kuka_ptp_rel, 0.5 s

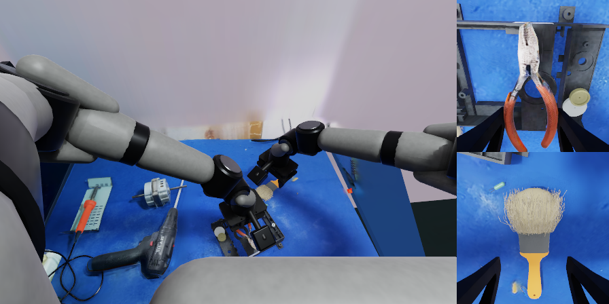R joints -48 29 -69 -82 -32 5 -66, 500 -87 53, 0 0 -100, 76 65 0, 61. L joints -69 28 -105 -104 -22 16 -50, 341 25 69, 0 0 -100, -46 89 0, 46. Torso joints 638. Base. Camera 62 61 643, 69 0 -73, 0 -100 0

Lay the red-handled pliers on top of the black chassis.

R: GRIP(62.5)
L: PTP_REL {A1 0.42, A2 -0.42, A3 -0.08, A4 0.59, A5 -1.14, A6 -0.88, A7 -0.13}
L: GRIP(0.0)
